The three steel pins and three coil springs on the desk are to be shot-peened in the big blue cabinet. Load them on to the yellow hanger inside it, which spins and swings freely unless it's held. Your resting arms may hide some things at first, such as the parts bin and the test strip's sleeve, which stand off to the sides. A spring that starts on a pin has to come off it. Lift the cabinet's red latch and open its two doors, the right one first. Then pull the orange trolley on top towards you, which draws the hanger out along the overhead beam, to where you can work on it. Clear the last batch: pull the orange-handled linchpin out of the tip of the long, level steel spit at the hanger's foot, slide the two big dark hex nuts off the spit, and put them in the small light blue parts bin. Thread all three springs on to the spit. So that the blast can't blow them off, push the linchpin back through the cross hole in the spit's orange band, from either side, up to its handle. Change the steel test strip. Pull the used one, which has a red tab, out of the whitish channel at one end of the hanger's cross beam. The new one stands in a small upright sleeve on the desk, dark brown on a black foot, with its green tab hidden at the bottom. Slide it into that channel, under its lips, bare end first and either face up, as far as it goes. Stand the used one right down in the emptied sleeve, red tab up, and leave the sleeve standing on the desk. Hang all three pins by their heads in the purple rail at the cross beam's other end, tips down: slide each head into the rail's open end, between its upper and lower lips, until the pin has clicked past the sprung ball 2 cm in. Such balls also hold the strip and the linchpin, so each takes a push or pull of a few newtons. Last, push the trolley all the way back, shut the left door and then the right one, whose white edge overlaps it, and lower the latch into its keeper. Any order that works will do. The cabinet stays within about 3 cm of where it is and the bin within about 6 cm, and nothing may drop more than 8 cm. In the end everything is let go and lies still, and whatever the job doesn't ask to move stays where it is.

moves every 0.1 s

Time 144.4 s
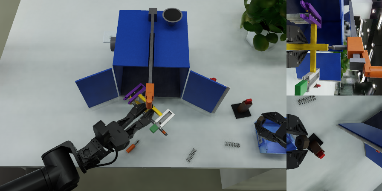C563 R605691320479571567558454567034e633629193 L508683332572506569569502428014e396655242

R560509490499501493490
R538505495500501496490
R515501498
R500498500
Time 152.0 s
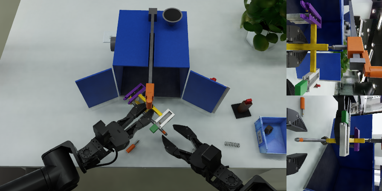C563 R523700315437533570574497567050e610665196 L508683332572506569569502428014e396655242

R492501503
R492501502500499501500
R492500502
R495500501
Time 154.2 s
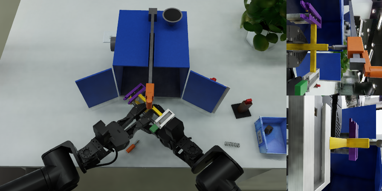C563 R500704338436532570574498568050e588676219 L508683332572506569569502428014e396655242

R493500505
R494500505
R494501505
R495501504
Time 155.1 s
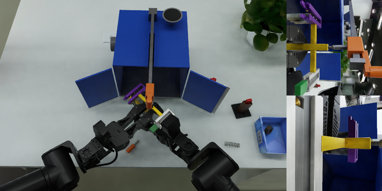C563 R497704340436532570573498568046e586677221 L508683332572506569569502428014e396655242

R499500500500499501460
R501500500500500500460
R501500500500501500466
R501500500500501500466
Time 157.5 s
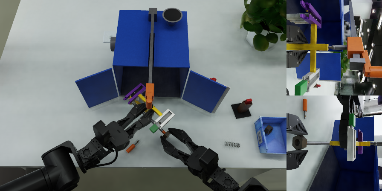C563 R523705313436534570573498568035e611664197 L508683332572506569569502428014e396655242

R540489489494501487490
R546477504494500481490e541458520
R549476513492500476490e536459535
R551472519495500479490
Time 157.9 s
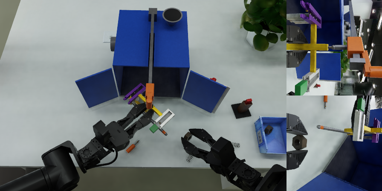C563 R540702312448557564572490568035e624651202 L508683332572506569569502428014e396655242

R550469521498500484490
R554478517497500486490
R554478516497500487490
R557483512497501488490
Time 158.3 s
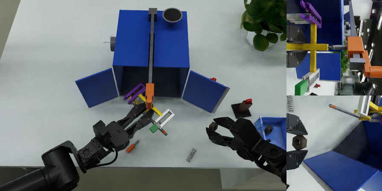C563 R563692318462571559568479570035e632635209 L508683332572506569569502428014e396655242

R558487509497501489490
R559493504496501489490
R559495501496501489490
R558499497496501490490
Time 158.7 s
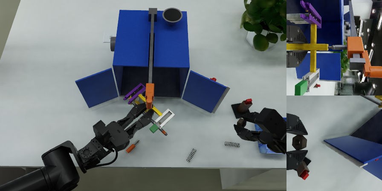C563 R583689319472579555565474571035e635626207 L508683332572506569569502428014e396655242

R558501495497502491490
R558505492497502492490
R557506490497501492490
R557508488497501493490
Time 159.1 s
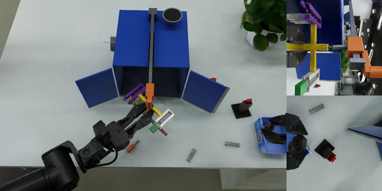C563 R609691315483584551561469572035e635626199 L508683332572506569569502428014e396655242

R557509487497502493490
R535506492498502496490
R511502497
hold
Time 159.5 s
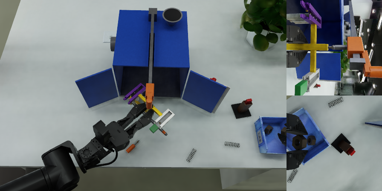C563 R621693312488586549561468572035e634626195 L508683332572506569569502428014e396655242

hold
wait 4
R499512501
R499523502
R500522499
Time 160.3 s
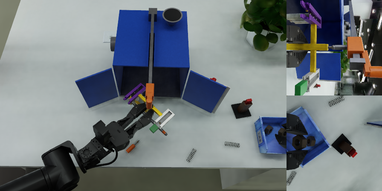C563 R620698312488586549561467572035e634626196 L508683332572506569569502428014e396655242

R500518500
R500516502
R500517500
R501511500
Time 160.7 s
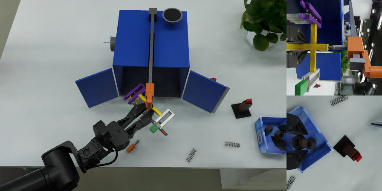C563 R620703313488586549561467572035e635627197 L508683332572506569569502428014e396655242

R501510500
R501509501
R500509500
R500508500
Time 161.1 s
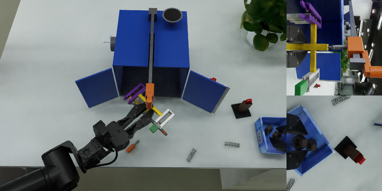C563 R620707313488586549561467572035e635627198 L508683332572506569569502428014e396655242

R501509500
R501509500
R501506500
R500503500
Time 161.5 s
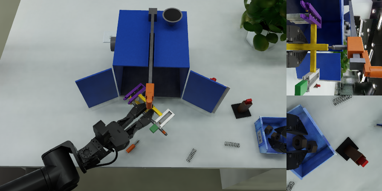C563 R620709313488586549561468572035e635627198 L508683332572506569569502428014e396655242

hold
R501501500500500499514
R501501500500500499506
R500501500500500500505
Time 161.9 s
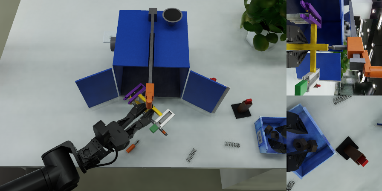C563 R620709313488586549561467572041e635627198 L508683332572506569569502428014e396655242

hold
hold
hold
hold
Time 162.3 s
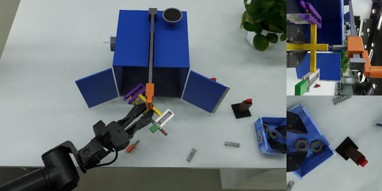C563 R620709313488586549561467572041e635627198 L508683332572506569569502428014e396655242

hold
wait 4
R501482499
R501464498
R501453500
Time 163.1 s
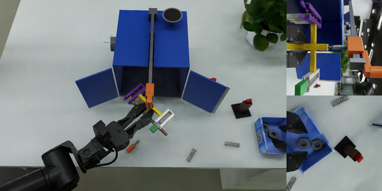C563 R620701312488587548561468572041e635627197 L508683332572506569569502428014e396655242

R501454499
R515470517502508501500
R528487535504516502500
R533496539505523503500
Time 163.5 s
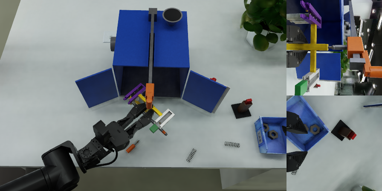C563 R628692320494584553573467560041e635625201 L508683332572506569569502428014e396655242

R530498535505527504500
R524499529506529505500
R521500525506529505500
R515503519506529506500
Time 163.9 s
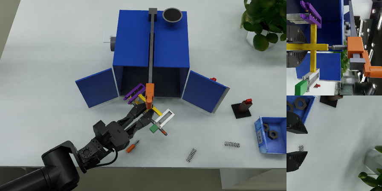C563 R639693330513580558593469521041e633630212 L508683332572506569569502428014e396655242

R512503517507530506500
R506505514507530507500e468560524
R503506511507530507500
R501506509507530507500
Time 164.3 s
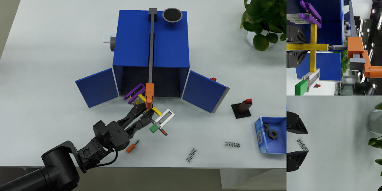C563 R644696333532577555595474482041e623648220 L508683332572506569569502428014e396655242

R501507506508530508500
R500509504508530508500e462531517
R501511501507531508500e464524515
R502513498506530507500
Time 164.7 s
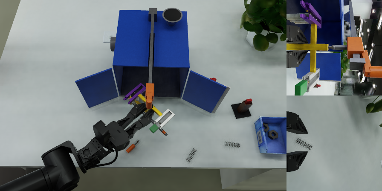C563 R646700333550575543575487435041e605664229 L508683332572506569569502428014e396655242

R499513499507530507500
R500512498507531507500
R498513497506530507500
R498508499504517504500
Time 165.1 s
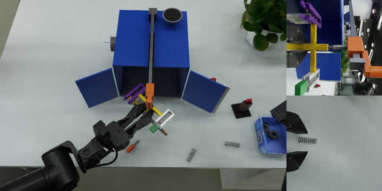C563 R647704332559576527544498410041e592669236 L508683332572506569569502428014e396655242

R497503501501505502500
hold
hold
hold
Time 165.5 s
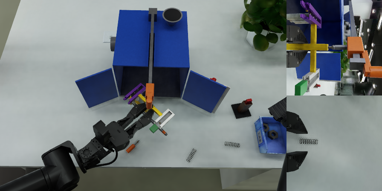C563 R646705332559577526541499409041e590669237 L508683332572506569569502428014e396655242

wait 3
R506506503501500499500
R510513506502501497500
R507510503
R504510503
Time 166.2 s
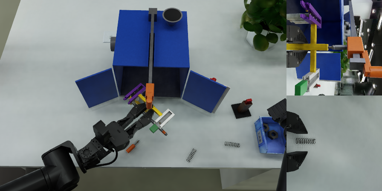C563 R649708333561575526540500408041e590669237 L508683332572506569569502428014e396655242

R507509505501500498500
R508510504
R503506502
R503505502
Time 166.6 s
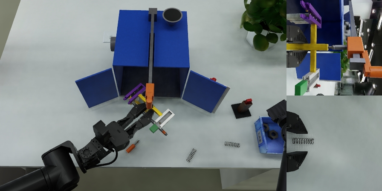C563 R651711334562574527540499408041e591669237 L508683332572506569569502428014e396655242

R504504504501500499500
R504505503
R504505503501500498500
R504505503
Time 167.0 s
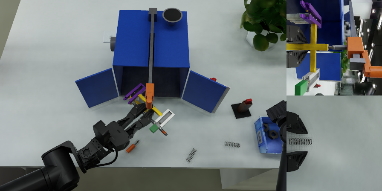C563 R653713336564572527539500408041e591669238 L508683332572506569569502428014e396655242

R503505502
R502502502
hold
R499501500500500499460
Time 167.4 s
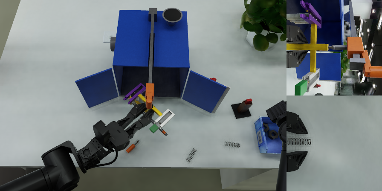C563 R654714336564572527539500408036e591668238 L508683332572506569569502428014e396655242

R499501500500500499460
R499502500500500500470
R498502501500500501487
R498502501500500501487
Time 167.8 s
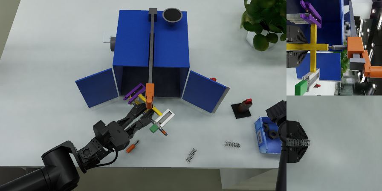C563 R654714336565571527539500408015e591668238 L508683332572506569569502428014e396655242

R498502500500499500487
R498502500
R499502499
R499502499
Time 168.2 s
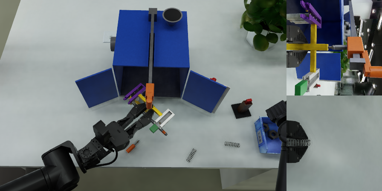C563 R654714336565571528539500408015e591668238 L508683332572506569569502428014e396655242

R499502500
R499502500
R499502500
R499502500
R499502500
R499502500
R499478499
R499454499
R495441500502497500490
R489445499502494500490
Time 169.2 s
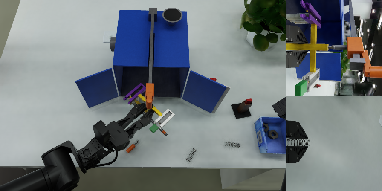C563 R651699335563572529543499410015e593668238 L508683332572506569569502428014e396655242

R470464490502486499490
R455479484502479499490
R447491477500475499490
R448490477500475498490
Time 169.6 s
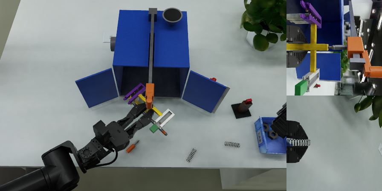C563 R632691330551572547568500427015e593672227 L508683332572506569569502428014e396655242

R448491478501476498490e500510467
R447492479501475499490e504506468
R445495479500475499490
R447495479500475498490
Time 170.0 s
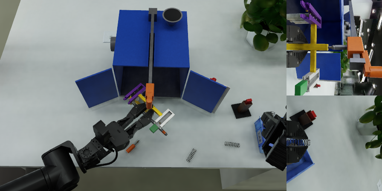C563 R609689323531571563590500456015e595674215 L508683332572506569569502428014e396655242

R445498480501475499490e525491468
R446500480501475499490e530486469
R444506479500474498490
R443507480500474498490
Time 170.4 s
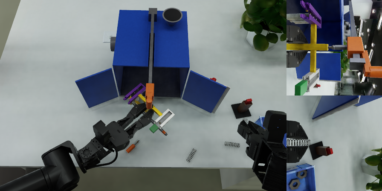C563 R585689316506571571600500491015e603670204 L508683332572506569569502428014e396655242

R443508481500474498490e524483485
R443509482500474499490e529478490
R443514481499474498490
R443515481500474498490
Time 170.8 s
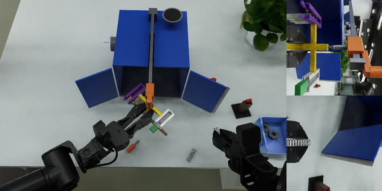C563 R562694310481571568596499528015e612664201 L508683332572506569569502428014e396655242

R442515482500474499490
R442516482500474499490
R444516485500475499490
R445516487500476499490
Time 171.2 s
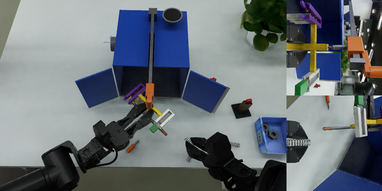C563 R539701305459571557580498560015e617659206 L508683332572506569569502428014e396655242

R457513501500485500490
R466509513500493500490
R481503511501497500490
R491498504
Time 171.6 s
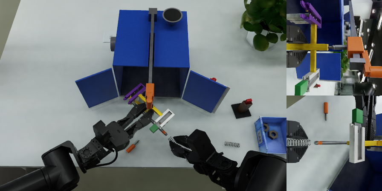C563 R528704307453571553573498568015e614661215 L508683332572506569569502428014e396655242

hold
hold
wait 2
R498499502
R497499505
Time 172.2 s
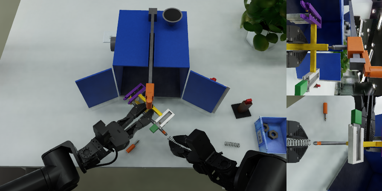C563 R528704308453571553573498568015e613661216 L508683332572506569569502428014e396655242

R497500506
R496500506
R495500505
R495499505
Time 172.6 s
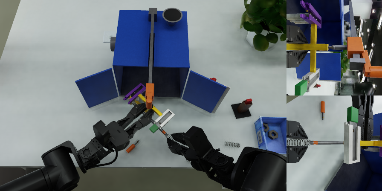C563 R526704310453571553573498568015e612662218 L508683332572506569569502428014e396655242

R495499505
R495500505
R496500505
R496500505
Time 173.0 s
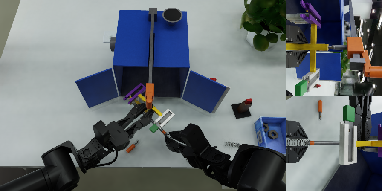C563 R524704312453571553573498568015e610663221 L508683332572506569569502428014e396655242

R495500506
R495500505
R496499505
R496499506
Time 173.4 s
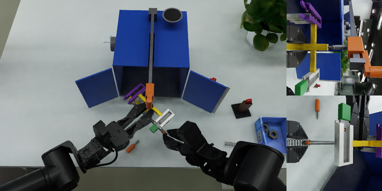C563 R523704314453571553573498568015e608664223 L508683332572506569569502428014e396655242

R496500505
R495500505
R495500505
R495499505
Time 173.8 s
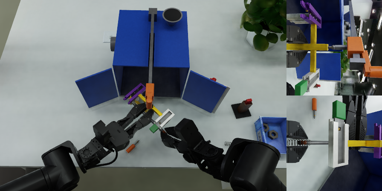C563 R521704316453571553573498568015e606665225 L508683332572506569569502428014e396655242

R496500505
R495500506
R496500505
R495500505
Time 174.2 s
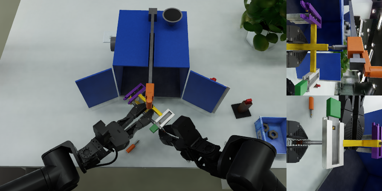C563 R519704317453571553573498568015e604666227 L508683332572506569569502428014e396655242

R495500505
R495500505e500497507
R496500505e500497507
R496500506
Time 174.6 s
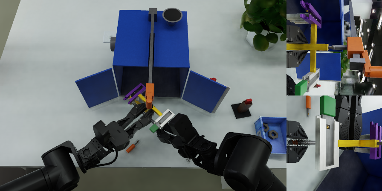C563 R517704319453571553573498568015e603665230 L508683332572506569569502428014e396655242

R496500505
R495500505
R495500505
R496500505
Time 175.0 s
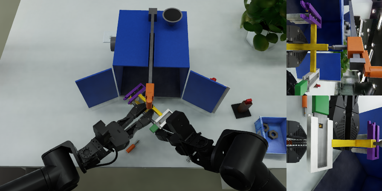C563 R516704321453571553573498568015e602666231 L508683332572506569569502428014e396655242

R496500505
R495500505
R496500505
R498500503
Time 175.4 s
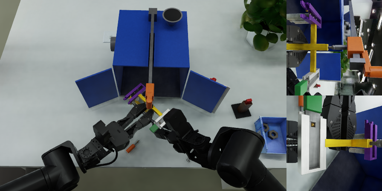C563 R514704323453571553573498568015e600666233 L508683332572506569569502428014e396655242

hold
R500500500500500501523
R500500500500500501523
R501501500500500500519
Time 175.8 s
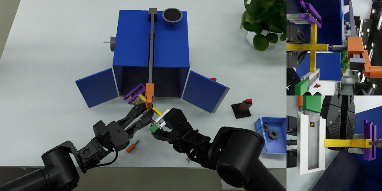C563 R513704323452570553573498568032e600666233 L508683332572506569569502428014e396655242

R501500500500500500508
hold
hold
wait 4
R500497500
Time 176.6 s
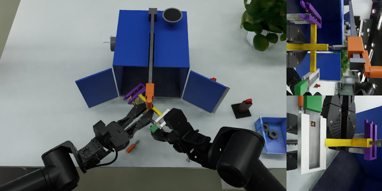C563 R514704323452571553573498568036e600666233 L508683332572506569569502428014e396655242

R500494500
R500494501
R500492501e503495506
R500492500e504495506
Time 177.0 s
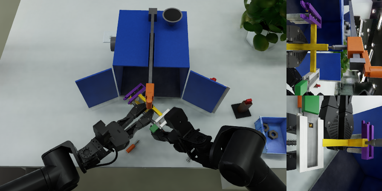C563 R514702323452571552573499568036e600665234 L508683332572506569569502428014e396655242

R501494501
R500494500
R500493500
R500493501
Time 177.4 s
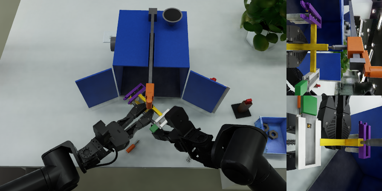C563 R514700323453571552573498568036e601664235 L508683332572506569569502428014e396655242

R499496501
R500498501e503496503
Re503496503
hold
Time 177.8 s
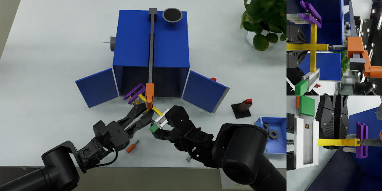C563 R514699323452570553573498568036e602664235 L508683332572506569569502428014e396655242

hold
hold
R507498493
R514495485
R518494482
